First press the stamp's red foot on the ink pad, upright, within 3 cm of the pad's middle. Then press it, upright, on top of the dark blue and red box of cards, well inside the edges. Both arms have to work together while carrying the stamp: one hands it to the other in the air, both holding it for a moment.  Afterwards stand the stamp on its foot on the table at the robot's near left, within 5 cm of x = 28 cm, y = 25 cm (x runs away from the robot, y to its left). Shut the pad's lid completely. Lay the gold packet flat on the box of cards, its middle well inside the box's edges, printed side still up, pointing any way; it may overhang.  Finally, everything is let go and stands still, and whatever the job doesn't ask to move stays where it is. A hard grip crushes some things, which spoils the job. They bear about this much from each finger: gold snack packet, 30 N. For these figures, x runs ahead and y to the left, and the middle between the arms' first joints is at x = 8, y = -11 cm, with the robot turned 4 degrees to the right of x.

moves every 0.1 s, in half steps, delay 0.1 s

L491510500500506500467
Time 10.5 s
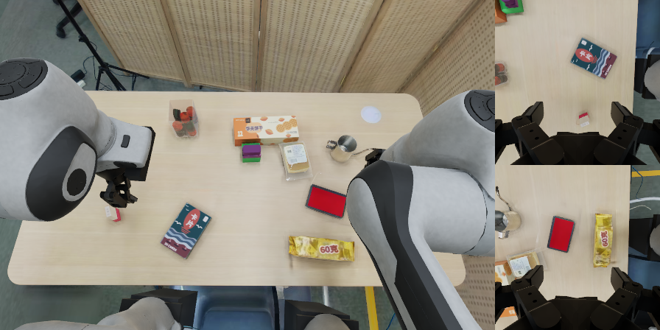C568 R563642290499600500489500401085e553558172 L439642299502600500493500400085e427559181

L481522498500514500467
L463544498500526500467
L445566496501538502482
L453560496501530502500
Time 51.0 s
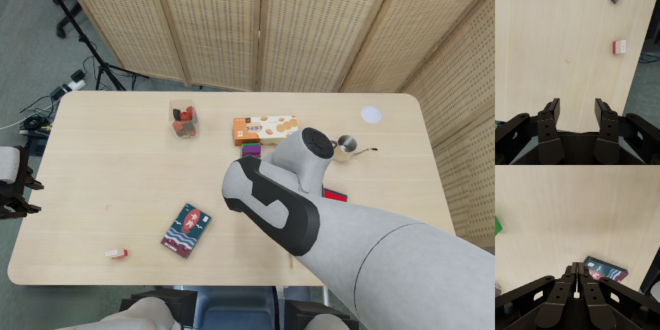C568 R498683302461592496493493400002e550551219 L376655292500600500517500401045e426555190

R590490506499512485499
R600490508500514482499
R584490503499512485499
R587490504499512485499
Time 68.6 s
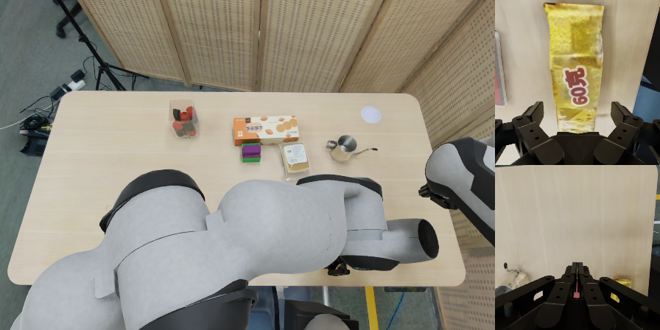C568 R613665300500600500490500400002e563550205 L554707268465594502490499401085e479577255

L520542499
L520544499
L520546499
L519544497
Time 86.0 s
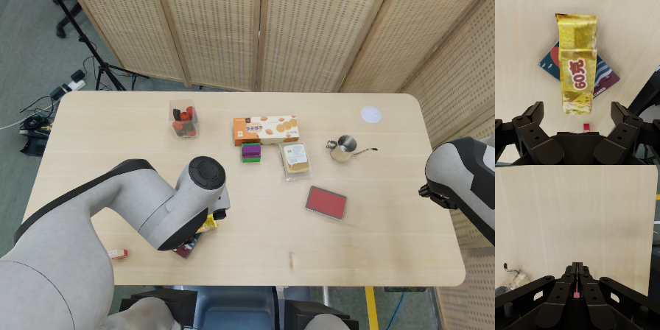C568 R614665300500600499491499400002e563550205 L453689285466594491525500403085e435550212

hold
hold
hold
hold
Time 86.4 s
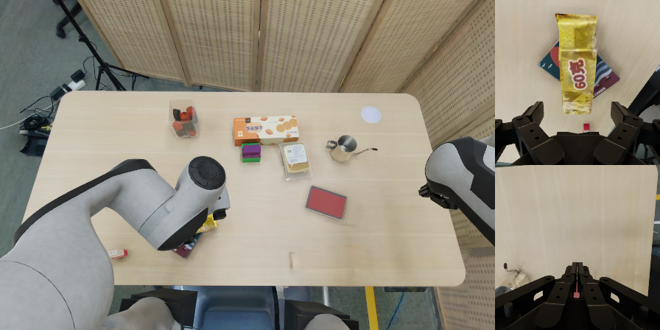C568 R614665300500600499491499400002e563550205 L453689285466594491525500403085e435550212

done
